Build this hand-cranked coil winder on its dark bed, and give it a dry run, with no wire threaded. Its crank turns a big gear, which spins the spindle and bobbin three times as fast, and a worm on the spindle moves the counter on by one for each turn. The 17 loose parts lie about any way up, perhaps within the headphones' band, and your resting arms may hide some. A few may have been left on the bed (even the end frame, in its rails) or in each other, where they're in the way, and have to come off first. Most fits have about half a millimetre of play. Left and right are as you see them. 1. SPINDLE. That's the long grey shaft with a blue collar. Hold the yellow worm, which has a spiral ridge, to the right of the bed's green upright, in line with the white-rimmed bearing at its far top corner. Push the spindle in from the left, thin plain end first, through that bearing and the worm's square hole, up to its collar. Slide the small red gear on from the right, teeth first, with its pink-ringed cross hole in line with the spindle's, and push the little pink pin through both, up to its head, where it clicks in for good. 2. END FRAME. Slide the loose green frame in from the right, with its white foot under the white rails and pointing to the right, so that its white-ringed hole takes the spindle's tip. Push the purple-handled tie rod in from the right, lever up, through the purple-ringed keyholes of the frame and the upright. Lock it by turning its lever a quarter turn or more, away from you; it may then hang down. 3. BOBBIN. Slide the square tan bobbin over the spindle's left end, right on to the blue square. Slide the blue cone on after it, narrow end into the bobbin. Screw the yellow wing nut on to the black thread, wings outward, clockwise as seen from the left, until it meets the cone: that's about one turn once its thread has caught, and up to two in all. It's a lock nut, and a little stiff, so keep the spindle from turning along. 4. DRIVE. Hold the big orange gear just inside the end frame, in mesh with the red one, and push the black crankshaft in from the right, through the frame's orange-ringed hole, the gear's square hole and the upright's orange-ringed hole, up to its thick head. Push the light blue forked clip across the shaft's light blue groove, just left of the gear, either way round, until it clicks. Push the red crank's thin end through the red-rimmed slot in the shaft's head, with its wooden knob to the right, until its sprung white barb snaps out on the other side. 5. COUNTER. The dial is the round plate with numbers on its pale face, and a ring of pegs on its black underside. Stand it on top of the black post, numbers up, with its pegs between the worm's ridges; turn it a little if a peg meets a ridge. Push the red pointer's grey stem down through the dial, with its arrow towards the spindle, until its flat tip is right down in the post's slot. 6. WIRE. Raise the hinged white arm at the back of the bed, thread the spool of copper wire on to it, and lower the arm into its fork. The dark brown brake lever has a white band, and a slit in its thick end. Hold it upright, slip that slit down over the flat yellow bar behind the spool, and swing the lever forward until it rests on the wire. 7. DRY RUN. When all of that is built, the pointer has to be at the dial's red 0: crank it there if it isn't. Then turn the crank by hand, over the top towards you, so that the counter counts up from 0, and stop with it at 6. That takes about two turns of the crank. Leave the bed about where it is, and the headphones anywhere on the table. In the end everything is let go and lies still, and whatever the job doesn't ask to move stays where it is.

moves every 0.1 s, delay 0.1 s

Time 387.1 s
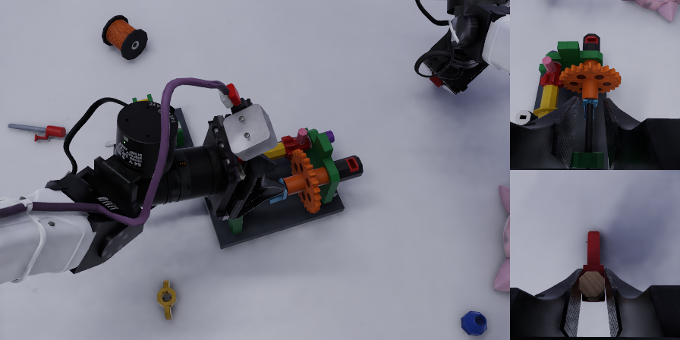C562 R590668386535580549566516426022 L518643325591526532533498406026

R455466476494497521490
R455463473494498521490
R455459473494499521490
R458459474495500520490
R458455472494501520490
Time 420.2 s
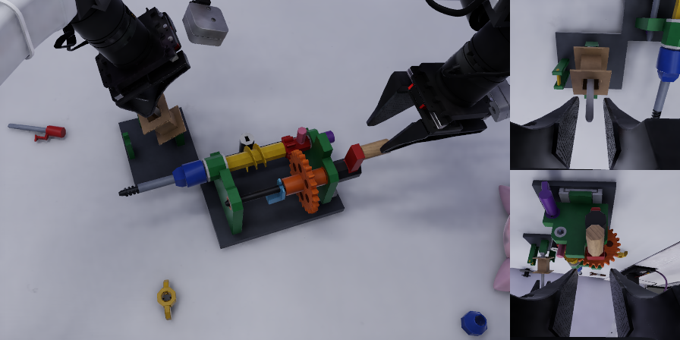C562 R550638336467594494532505405033 L475644352539591513536497407026

hold
hold
hold
L492500497503501492536
L485501495506501485536
L480503492509502478526
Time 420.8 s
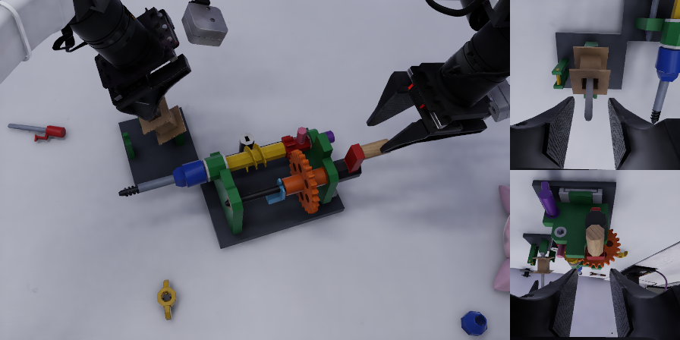C562 R550638336467594494532505405033 L474645350540591512536496407048

L478499501514502474500
L484504508517504471500
L491512509518506471500
L499518510516507473500
L503517511515507477500
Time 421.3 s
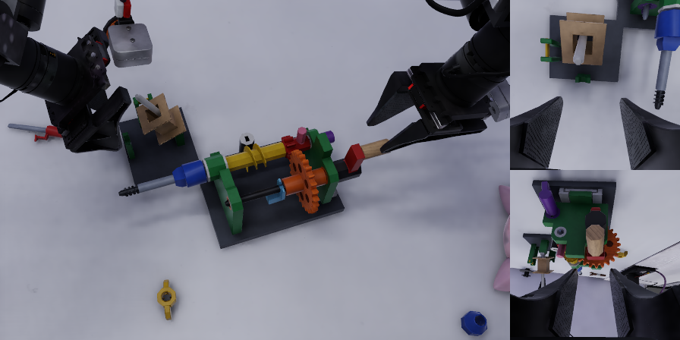C562 R550638336467594494532505405033 L463649345562576522539494408062

L505511513515506480500
L506504513513506485500
L504503511511505487500
L503502509510504489500
L502506505507504490500
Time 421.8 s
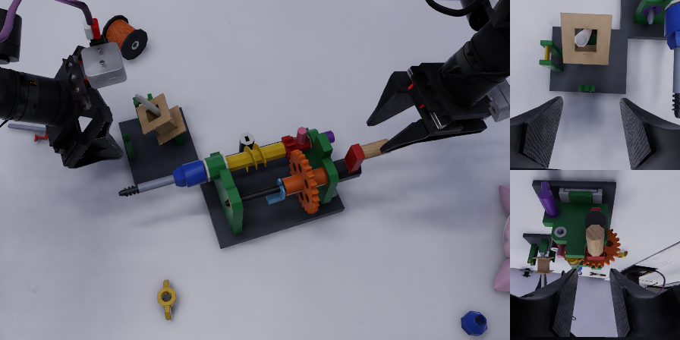C562 R550638336467594494532505405033 L463655346574561527536497407062

L501509503506503491500
L501507504506503491500
L500509503505503491500
L500508502503503492500
L501506502502503494500
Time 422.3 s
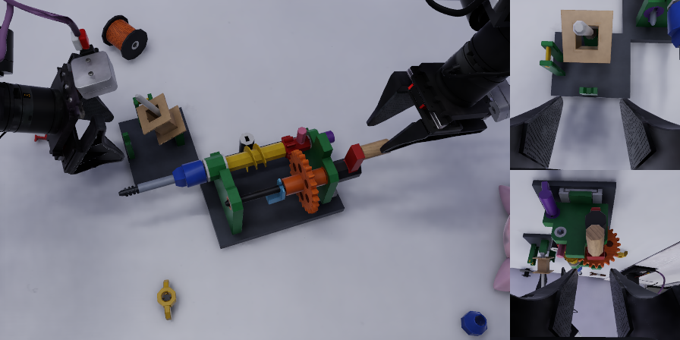C562 R550638336467594494532505405033 L463657347579554530536500407062

L501506501501503495500
L502508500500503496500
L501509499500503496500
L501510499499502497500
L500510499499502497500
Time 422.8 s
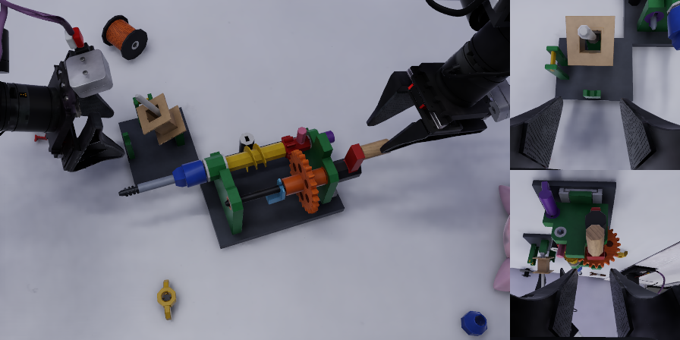C562 R550638336467594494532505405033 L463656348580551531535502406062

L500510499
L500505499
hold
hold
hold
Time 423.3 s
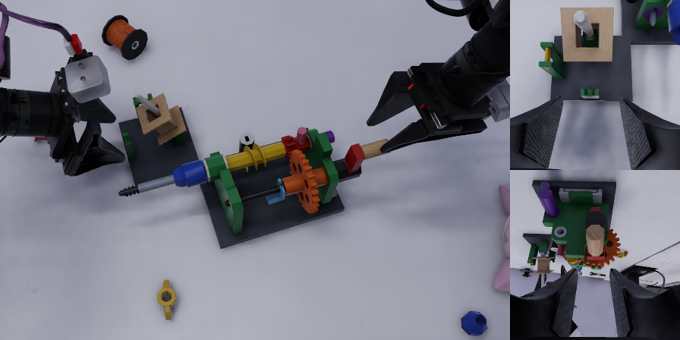C562 R550638336467594494532505405033 L463659347582549529533500406062

L502497503497499506500
L503495507495498511500
L504492509493498515500
L504490510492498519500
L504494504490498521500
L501497498489497522500
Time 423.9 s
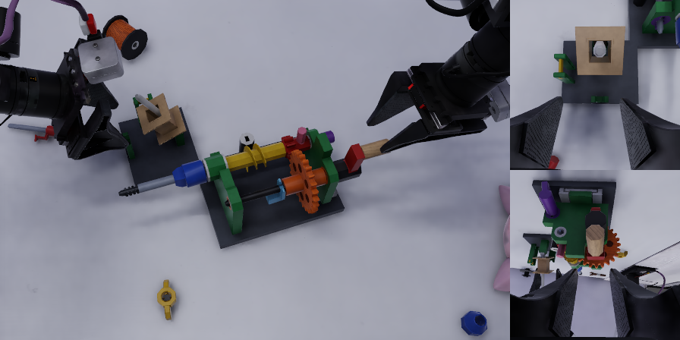C562 R550638336467594494532505405033 L465655351577557528533501406062

L498496494488497524500
L496494492489497525500
L496489492489497527500
L497488489489498529500
L500489489488498530500
